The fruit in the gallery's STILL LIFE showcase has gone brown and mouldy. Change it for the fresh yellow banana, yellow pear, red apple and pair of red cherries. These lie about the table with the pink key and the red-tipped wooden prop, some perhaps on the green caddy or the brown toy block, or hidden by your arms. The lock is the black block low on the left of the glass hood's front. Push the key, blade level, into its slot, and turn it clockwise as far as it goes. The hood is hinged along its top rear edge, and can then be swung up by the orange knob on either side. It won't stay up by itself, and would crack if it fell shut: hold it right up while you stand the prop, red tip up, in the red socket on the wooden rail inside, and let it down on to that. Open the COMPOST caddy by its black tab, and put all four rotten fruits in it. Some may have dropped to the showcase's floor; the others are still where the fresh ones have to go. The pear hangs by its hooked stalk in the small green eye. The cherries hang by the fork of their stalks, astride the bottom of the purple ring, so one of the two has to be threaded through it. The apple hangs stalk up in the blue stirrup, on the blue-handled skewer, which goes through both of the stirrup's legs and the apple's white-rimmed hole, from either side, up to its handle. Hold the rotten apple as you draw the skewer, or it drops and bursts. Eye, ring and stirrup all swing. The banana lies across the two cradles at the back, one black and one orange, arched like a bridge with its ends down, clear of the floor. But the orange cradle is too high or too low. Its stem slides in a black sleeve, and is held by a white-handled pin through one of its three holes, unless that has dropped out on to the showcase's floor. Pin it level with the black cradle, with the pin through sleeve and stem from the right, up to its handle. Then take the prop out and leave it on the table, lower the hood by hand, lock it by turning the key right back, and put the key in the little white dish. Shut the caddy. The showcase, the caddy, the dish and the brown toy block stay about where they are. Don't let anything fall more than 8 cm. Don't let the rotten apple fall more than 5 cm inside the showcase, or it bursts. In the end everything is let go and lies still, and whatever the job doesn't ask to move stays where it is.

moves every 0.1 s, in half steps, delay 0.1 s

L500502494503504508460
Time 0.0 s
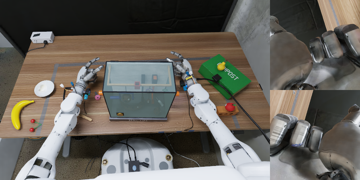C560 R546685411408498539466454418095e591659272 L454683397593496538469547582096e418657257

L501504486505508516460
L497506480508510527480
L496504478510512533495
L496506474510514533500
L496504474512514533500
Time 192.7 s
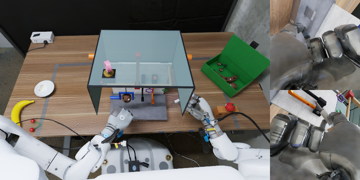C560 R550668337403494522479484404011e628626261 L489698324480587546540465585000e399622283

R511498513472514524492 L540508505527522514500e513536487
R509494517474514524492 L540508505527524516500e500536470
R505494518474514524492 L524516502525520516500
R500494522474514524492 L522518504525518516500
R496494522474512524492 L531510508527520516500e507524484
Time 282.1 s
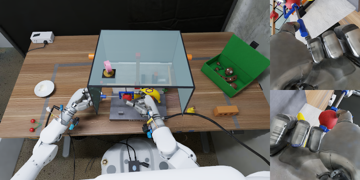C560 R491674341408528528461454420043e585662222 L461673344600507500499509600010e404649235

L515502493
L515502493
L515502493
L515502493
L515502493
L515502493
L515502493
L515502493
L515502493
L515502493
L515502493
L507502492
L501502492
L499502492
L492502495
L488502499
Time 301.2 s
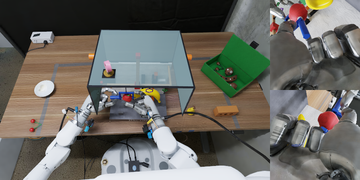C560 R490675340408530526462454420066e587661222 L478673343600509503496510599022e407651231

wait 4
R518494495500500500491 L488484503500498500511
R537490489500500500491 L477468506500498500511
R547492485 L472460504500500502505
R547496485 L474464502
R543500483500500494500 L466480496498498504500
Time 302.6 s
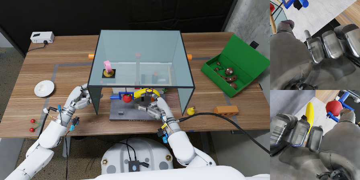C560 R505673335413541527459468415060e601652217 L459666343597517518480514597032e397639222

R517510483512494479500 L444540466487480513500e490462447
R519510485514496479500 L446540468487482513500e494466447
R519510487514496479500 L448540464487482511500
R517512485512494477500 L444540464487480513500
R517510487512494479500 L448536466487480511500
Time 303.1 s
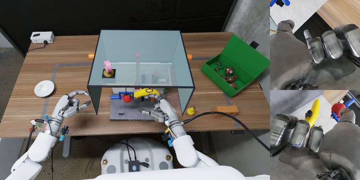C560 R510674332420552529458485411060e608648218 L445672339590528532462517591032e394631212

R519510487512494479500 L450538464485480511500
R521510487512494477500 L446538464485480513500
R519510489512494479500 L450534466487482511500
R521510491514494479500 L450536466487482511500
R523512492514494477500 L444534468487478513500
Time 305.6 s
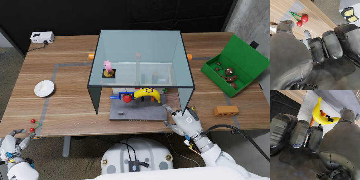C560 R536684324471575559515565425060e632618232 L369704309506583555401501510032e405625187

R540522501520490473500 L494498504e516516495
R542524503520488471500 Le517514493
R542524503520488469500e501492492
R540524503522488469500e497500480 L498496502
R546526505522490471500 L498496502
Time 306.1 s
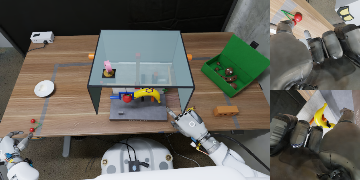C560 R544688324481568571540571442060e632616232 L368705309506583556400501509032e407627187

R544524505522488471500
R540522507522486471500e499502490
R540524507520486471500e495508482
R545522509522490473500 Le510508497
R543520509522488473500 Le512510495
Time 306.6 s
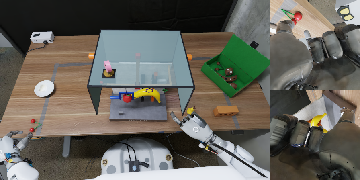C560 R552693325486558580562568461060e632616230 L368704309506583556400500510032e408627187

R541522509522486471500
R539522509522486471500e495512492
R539522511522486471500e493518485
R543520513522488473500
R543518515524488474500
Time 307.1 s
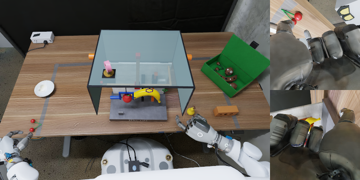C560 R561699326487544589581556484060e631618230 L368704309506583556400500509032e409628186

R541518513524486474500
R539520511522486471500
R539520513522486471500
R539520511522486473500e494520502
R525512510513492485500e494518496
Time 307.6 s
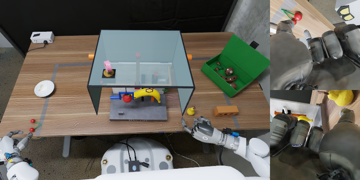C560 R570704327483529594594535506060e631620232 L368704309506583556400500509032e409629186

R523508512513496487500
R521510510515492483500
R525512510515492485500
R515506509509496491500
R512506507507498492500
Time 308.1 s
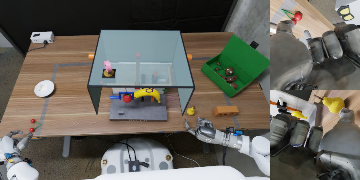C560 R575707329479521595596521517060e630623233 L368704309506583556400500509032e409629186

R512506505509496491500
R516508505509496491500
R516508507509496491500
R516508507509494491500
R512504505506496494500
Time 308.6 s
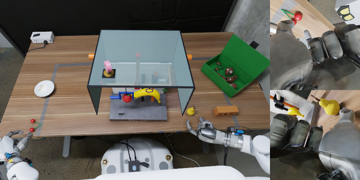C560 R578710329475516595597510524060e629624234 L368704309506583556400500509032e409629186

R506500504
hold
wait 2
L499516514500496500500
L498528524500494502500
L500520524
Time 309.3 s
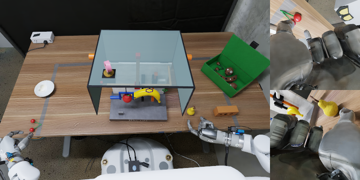C560 R578710330475515596597509524060e629625234 L368707310504583555400500508032e409630187

L498512522
L499516518e513526515
L501520516e513526513
L499514512
L501514508
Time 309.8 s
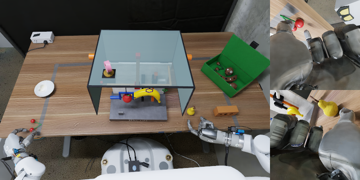C560 R578710330475515596597509524060e629625234 L368711314503583556400499507032e411637192

L501512510
L501514510
L499512510
L499510508
L500504504
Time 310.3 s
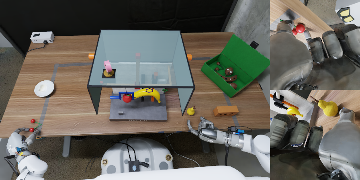C560 R578710330475515596597509524060e629625234 L368714316503583556400500507032e411639194

Le508506501
Le508506499
hold
hold
hold
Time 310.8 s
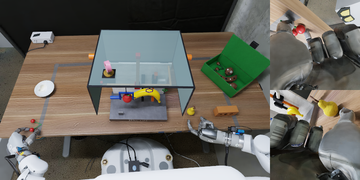C560 R578710330475515596597509524060e629625234 L368714316503583556400499507032e412640194

L500502500500500500466
L500500502500500500466
L500500500500500500485
L500502500500500500485
L500502500500500500485
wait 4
L500480500
L500462500
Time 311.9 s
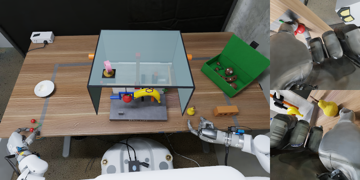C560 R578710330475515596597509524060e629625234 L368714317503583556400500507018e412640194

L500448498
L502452496
L502472496
L502492496
L502502496
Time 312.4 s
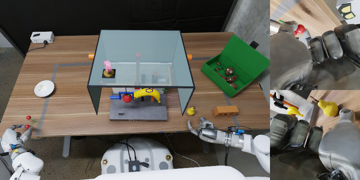C560 R578710330475515596597509524060e629625234 L367704317503582557400499506018e411637191

hold
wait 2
L516502503500502496490e498498498
L561504514505510484490e496492494
L622504527512520469490e495482488
L675498526517528453490e491474483
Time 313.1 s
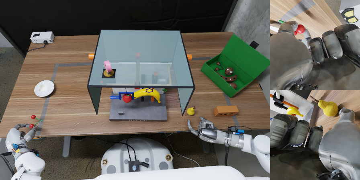C560 R578710330475515596597509524060e629625234 L380705320517579560401511513018e410634190

L707482517520532443490e489466479
L718460501522530437490e488462477
L713440487521524431490e487460479
L688424475519518431490e487460481
L652416471516512437490e489462483
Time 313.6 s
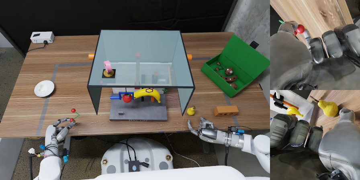C560 R578710330475515596597509524060e629625234 L433692322567539564428557541018e408627186

L612424470512506447490e489466487
L576438475509504459490e493474491
L543464483504502474490e494482494
L517488491501500490490e498492498
L504498496
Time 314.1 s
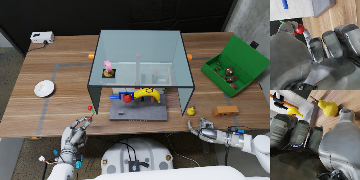C560 R578710330475515596597509524060e629625234 L450679317577511563451573547018e407622184

hold
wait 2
L524492500503502492490
L548484499505504484490
L564476503510506479490
L566472507512506477490
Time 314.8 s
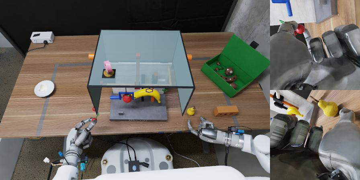C560 R578710330475515596597509524060e629625234 L459677316579502561459576551018e408624184

L558476508510504479490
L555474510510504479490
L562472508510504477490
L558474508508504478490
L557474510510504479490
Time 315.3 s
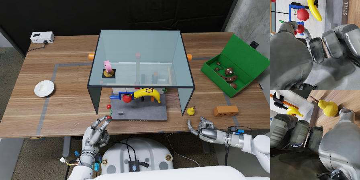C560 R578710330475515596597509524060e629625234 L474672316581484557476579556018e413631184

L561474512510504477490
L559478512510504479490
L559476516510504479490
L563478516510506479490
L559480518510504479490
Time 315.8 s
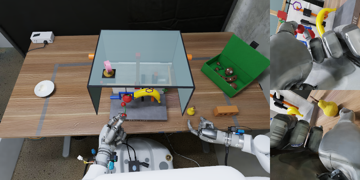C560 R578710330475515596597509524060e629625234 L492667317578463550497578563018e423641187

L559482522510504479490
L563484522508504476490
L557484522508504478490
L533486516505502486490
L525488516505500490490
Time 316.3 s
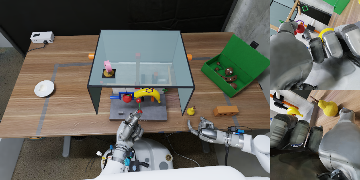C560 R578710330475515596597509524060e629625234 L506664320573448545512574566018e433650191

L531490512505500488490
L533492510505502488490
L523492512505502490490
L517492511503500492490
L515494509502500494490
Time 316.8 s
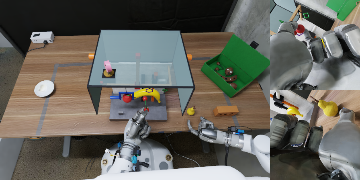C560 R578710330475515596597509524060e629625234 L512663322569441542519571568018e438653194

L516494507502502494490
L514494507
L516494507502500494490
L514494507
L508496507
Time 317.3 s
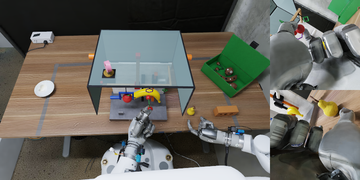C560 R578710330475515596597509524060e629625234 L516663322567438541522569569018e441655195

L502496504
hold
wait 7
L499502508500502502490
L501504514
L499504516498500504490
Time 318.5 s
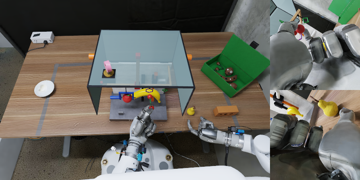C560 R578710330475515596597509524060e629625234 L517662324567438540522569569018e442656196

L499504516
L499502516500500504490
L497502518500500504490
L497502512
L498500506
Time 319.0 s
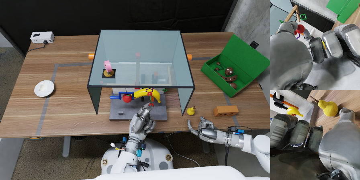C560 R578710330475515596597509524060e629625234 L517664327569440541520571568018e442657199

hold
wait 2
L499500510
L499498518500498502490
L496498522
L499496520
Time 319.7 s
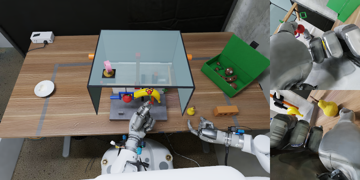C560 R578710330475515596597509524060e629625234 L516663330569441542519571568018e442658200

L499498520502498500490
L499500520
L501500520
L501496520
L501496518
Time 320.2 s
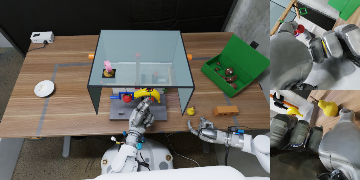C560 R578710330475515596597509524060e629625234 L516663334569441542519570569018e444660204

L499498518
L499500514
L499500512
L499502514
L499502512
